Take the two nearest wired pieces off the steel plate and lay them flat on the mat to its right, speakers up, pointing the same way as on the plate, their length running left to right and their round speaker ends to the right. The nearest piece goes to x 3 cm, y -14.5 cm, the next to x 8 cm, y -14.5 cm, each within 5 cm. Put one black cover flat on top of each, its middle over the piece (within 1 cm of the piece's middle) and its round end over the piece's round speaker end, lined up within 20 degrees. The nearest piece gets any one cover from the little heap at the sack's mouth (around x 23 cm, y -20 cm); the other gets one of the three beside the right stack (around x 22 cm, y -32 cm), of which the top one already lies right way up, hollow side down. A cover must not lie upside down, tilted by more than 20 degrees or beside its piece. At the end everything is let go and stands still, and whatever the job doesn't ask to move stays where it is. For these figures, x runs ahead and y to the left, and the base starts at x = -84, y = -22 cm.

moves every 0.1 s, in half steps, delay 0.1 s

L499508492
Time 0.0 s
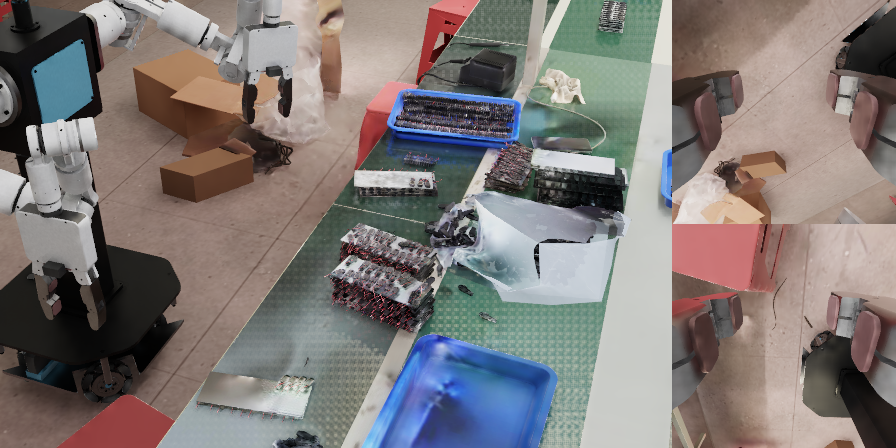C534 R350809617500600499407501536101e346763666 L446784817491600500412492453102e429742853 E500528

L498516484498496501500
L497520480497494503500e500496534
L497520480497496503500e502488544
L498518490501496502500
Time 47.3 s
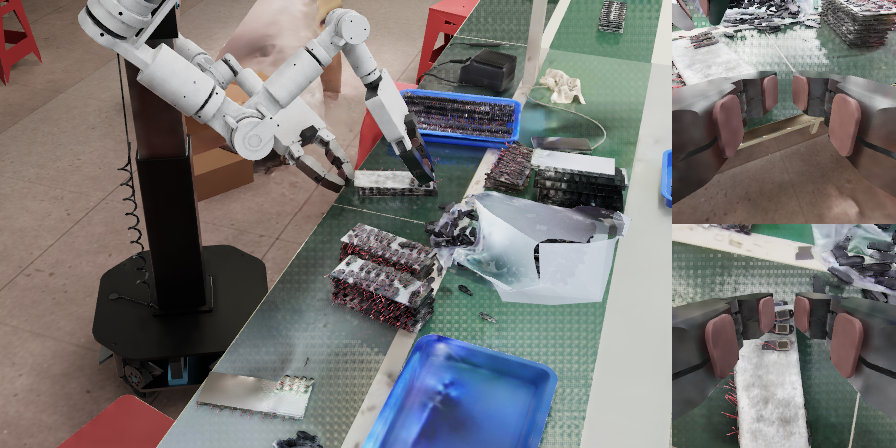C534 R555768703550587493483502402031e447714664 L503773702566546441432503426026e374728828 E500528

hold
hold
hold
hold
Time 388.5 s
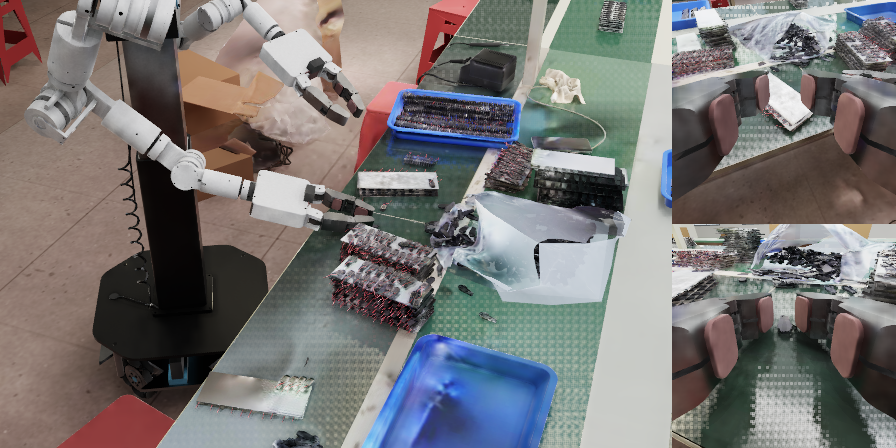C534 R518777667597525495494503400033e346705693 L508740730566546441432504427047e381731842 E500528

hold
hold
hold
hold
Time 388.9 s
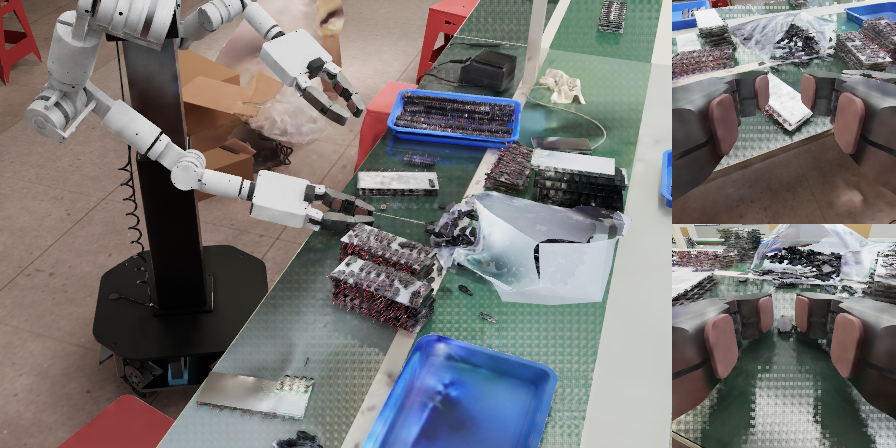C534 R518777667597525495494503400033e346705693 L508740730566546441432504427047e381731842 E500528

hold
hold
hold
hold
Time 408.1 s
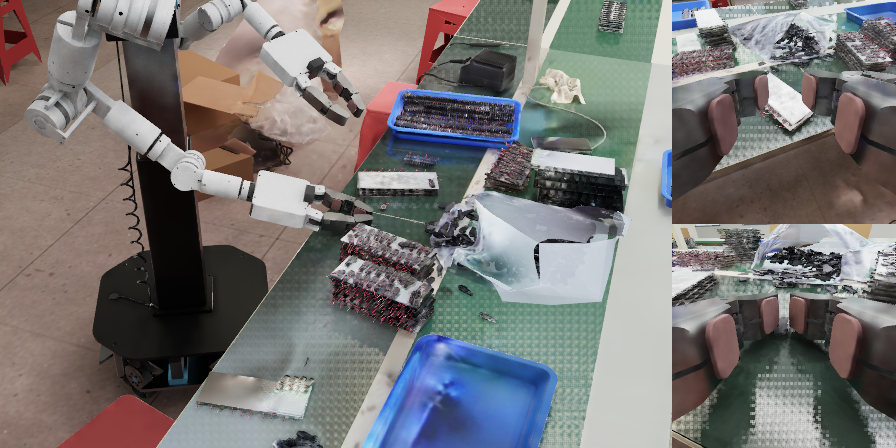C534 R518777667597524495494503400021e346705693 L508740730566546441432504427048e381731842 E500528

hold
hold
hold
hold
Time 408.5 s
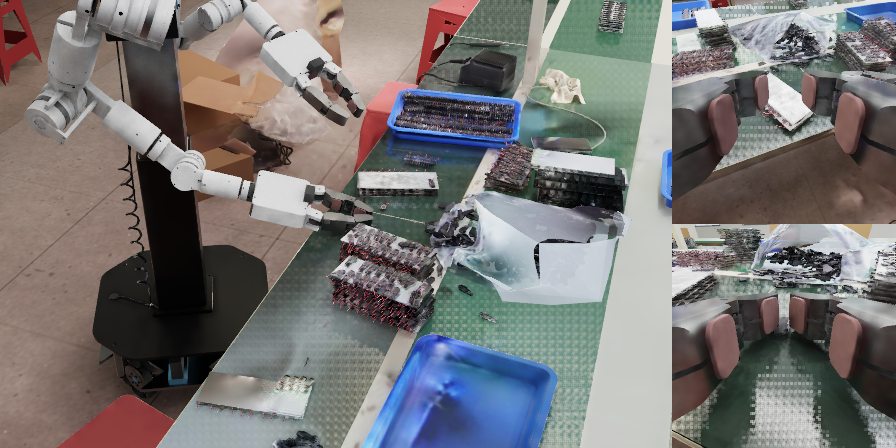C534 R518777667597524495494503400021e346705693 L508740730566546441432504427047e381731842 E500528

hold
hold
hold
hold
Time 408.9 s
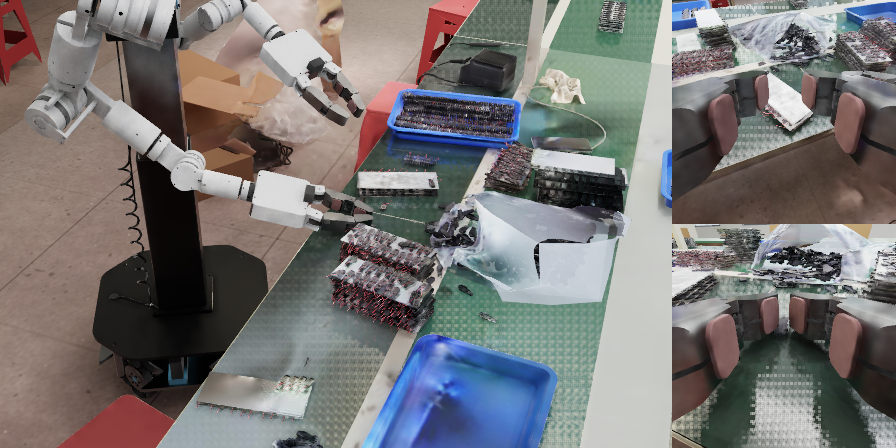C534 R518777667597524495494503400021e346705693 L508740730566546441432504427047e381731842 E500528

hold
hold
hold
hold
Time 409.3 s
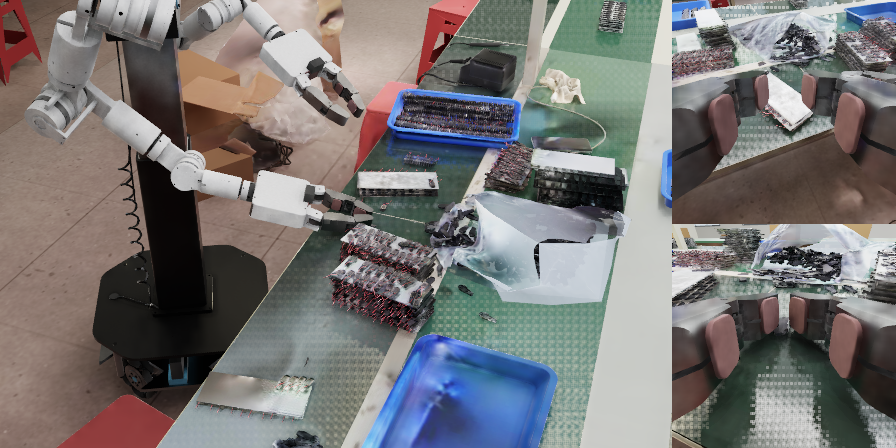C534 R518777667597524495494503400021e346705693 L508740730566546441432504427047e381731842 E500528

hold
hold
hold
R498494502
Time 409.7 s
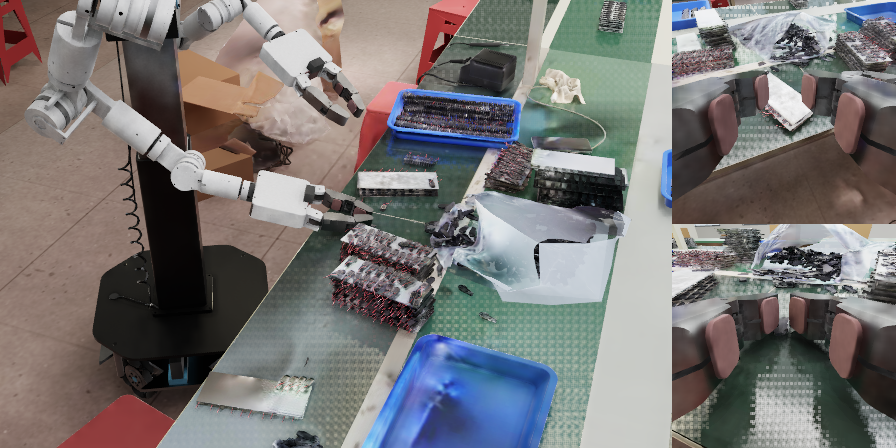C534 R518777667597524495494503400021e346705693 L508740730566546441432504427046e381731842 E500528

R497490506
R497492506500500500518
R497496506500500500518
R498498504500502500505
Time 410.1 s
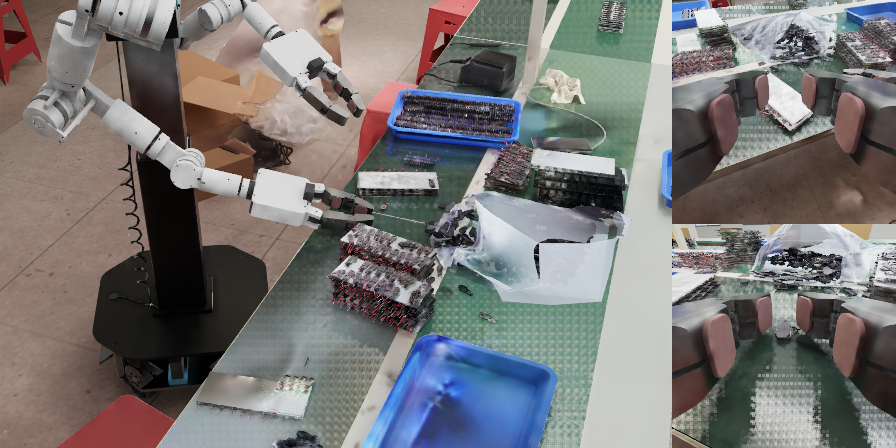C534 R517776668597524495494503400037e345704693 L508740730566546441432504427046e381731842 E500528

R497498506
R498498504
hold
hold
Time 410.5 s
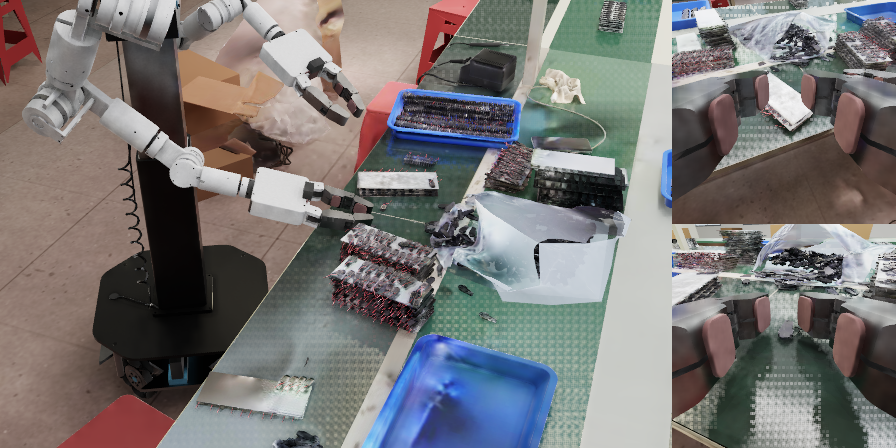C534 R517775669597525495494503400038e345704693 L508740730566546441432504427046e381731842 E500528

hold
hold
hold
hold
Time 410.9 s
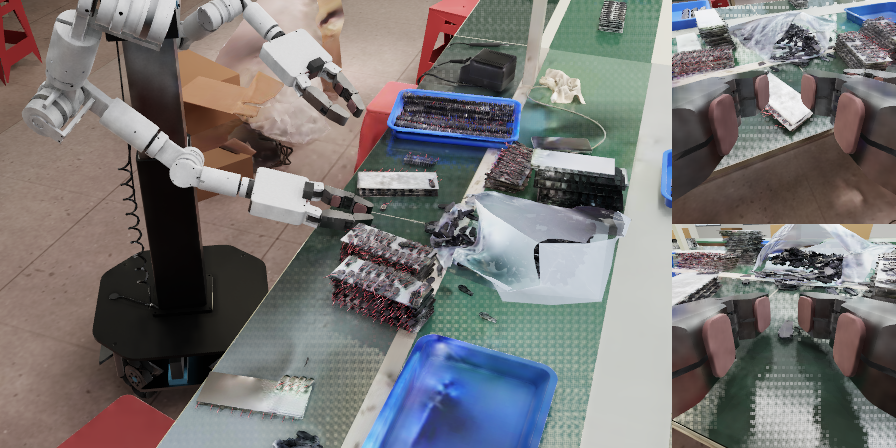C534 R517775669597525495494503400039e345704693 L508740730566546441432504427046e381731842 E500528

hold
hold
hold
hold
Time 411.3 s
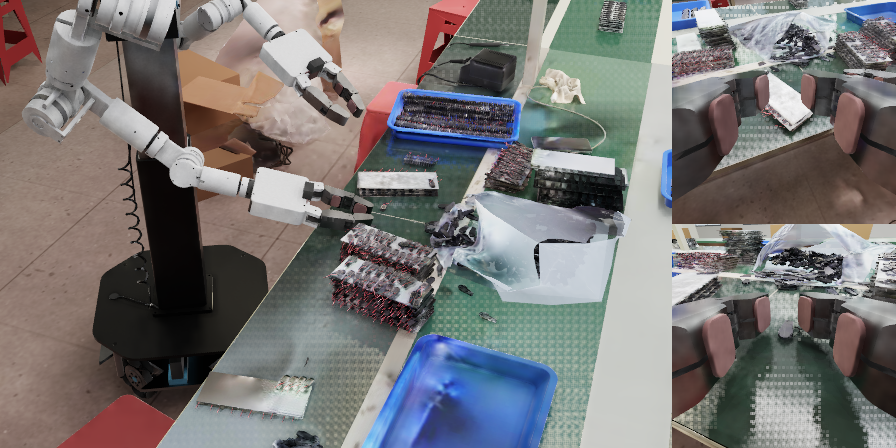C534 R517775669597525495494503400039e345704693 L508740730566546441432504427046e381731842 E500528

hold
hold
hold
hold
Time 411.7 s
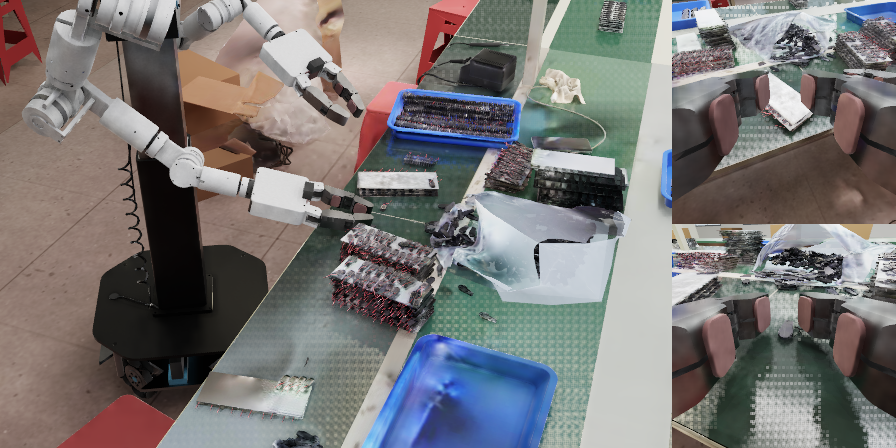C534 R517775669597525495494503400039e345704693 L508740730566546441432504427045e381731842 E500528

hold
hold
hold
hold
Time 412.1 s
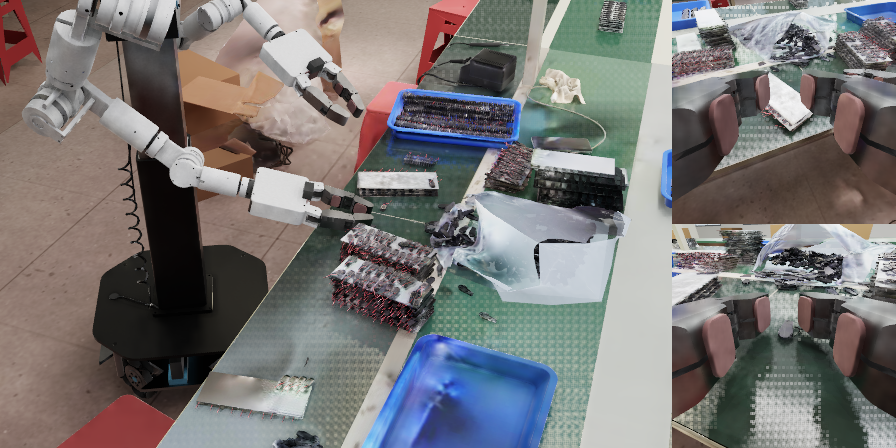C534 R517775669597525495494503400039e345704693 L508740730566546441432504427045e381731842 E500528

hold
hold
hold
hold
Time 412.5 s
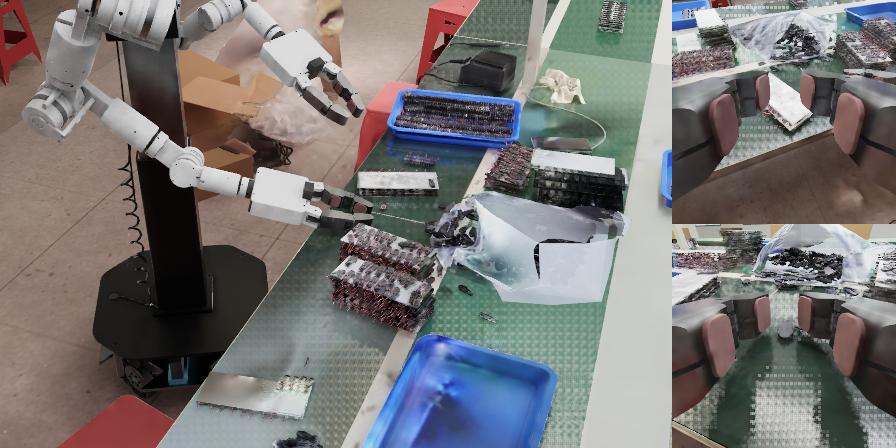C534 R517775669597525495494503400039e345704693 L508740730566546441432504427045e381731842 E500528

hold
hold
hold
hold
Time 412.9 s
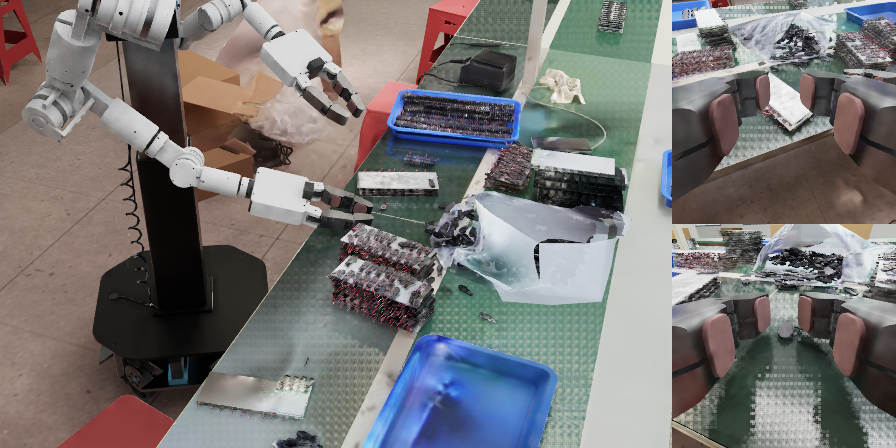C534 R517775669597525495494503400039e345704693 L508740730566546441432504427045e381731842 E500528

hold
hold
hold
hold
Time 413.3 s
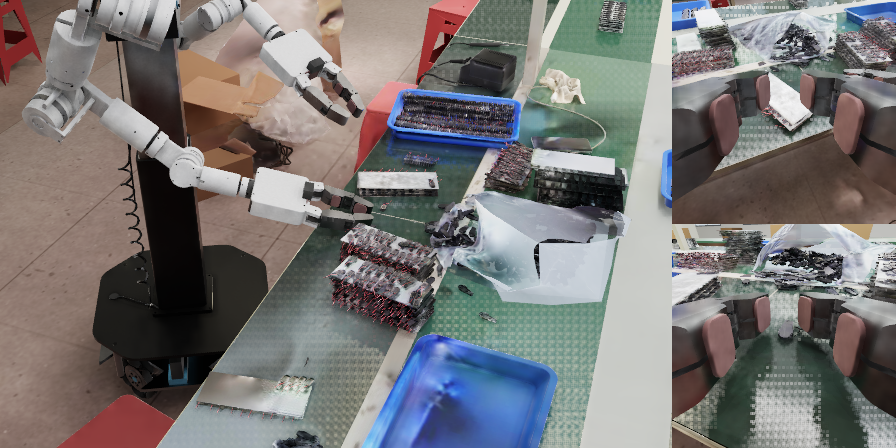C534 R517775669597525495494503400039e345704693 L508740730566546441432504427045e381731842 E500528

hold
hold
hold
hold
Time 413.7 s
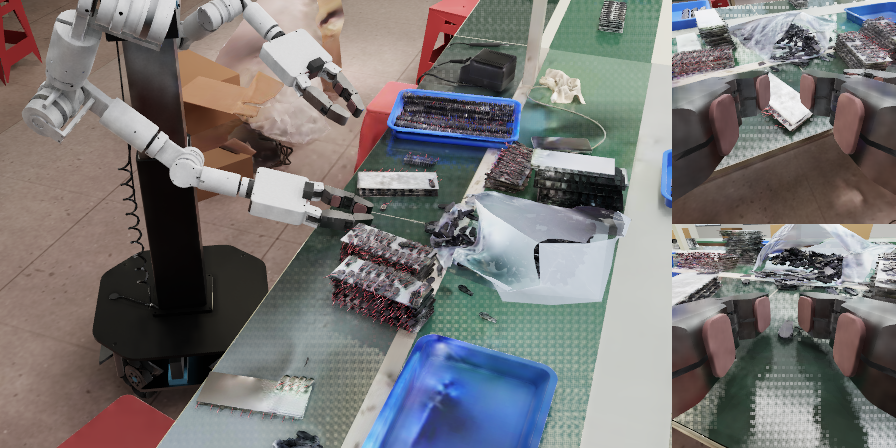C534 R517775669597525495494503400039e345704693 L508740730566546441432504427046e381731842 E500528

hold
hold
hold
hold
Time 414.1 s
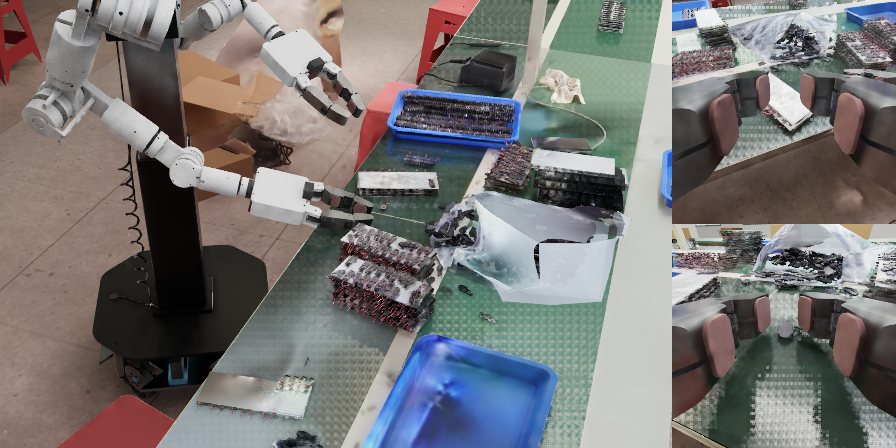C534 R517775669597525495494503400039e345704693 L508740730566546441432504427046e381731842 E500528

hold
hold
hold
hold
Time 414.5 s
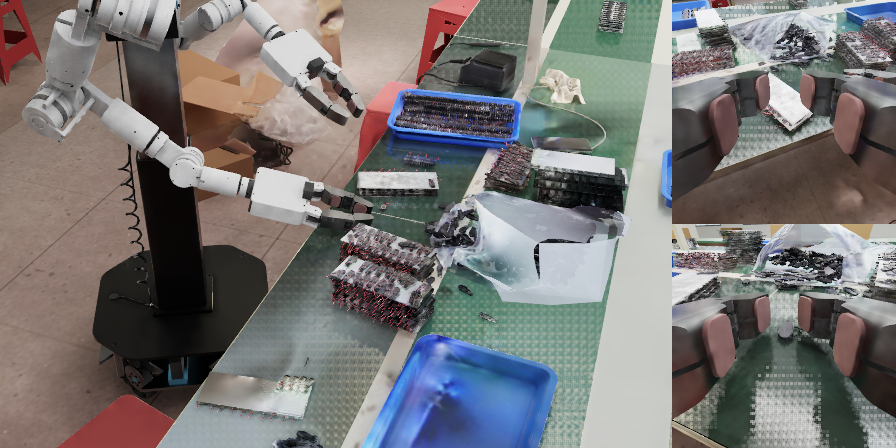C534 R517775669597525495494503400039e345704693 L508740730566546441432504427046e381731842 E500528

hold
hold
hold
hold
